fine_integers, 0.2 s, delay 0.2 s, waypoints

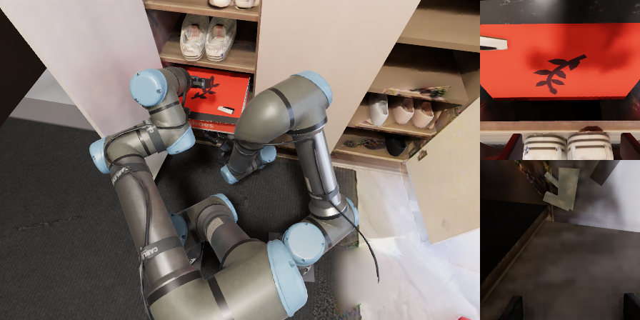R 495 163 304, 35 82 45, -92 39 0, 87. L 446 174 547, 75 -8 -65, 10 100 0, 88. Camera -185 -16 1156, 50 2 -87, 7 -100 1
49471,16346,30440,-6391,9711,10398,8739,44574,17365,54696,1110,22796,-542,8750

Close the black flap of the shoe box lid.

49402,16438,30454,-6475,9843,10433,8756,40550,17601,45696,917,22890,-433,8702
